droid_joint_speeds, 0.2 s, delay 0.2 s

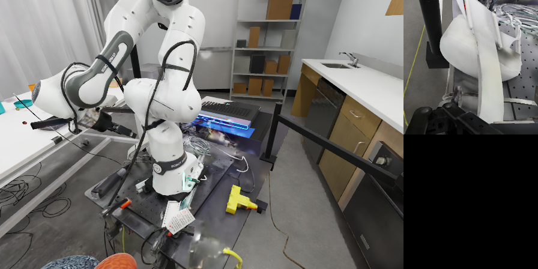R joints 2 -41 -74 -161 -63 87 -18, 40 252 168, 69 -15 -71, -7 -99 14, 88. Camera -395 -387 588, 73 45 -51, 53 -85 0

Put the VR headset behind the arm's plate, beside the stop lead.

[0.04, 0.01, -0.02, 0.01, 0.00, -0.01, 0.01, 0.00]
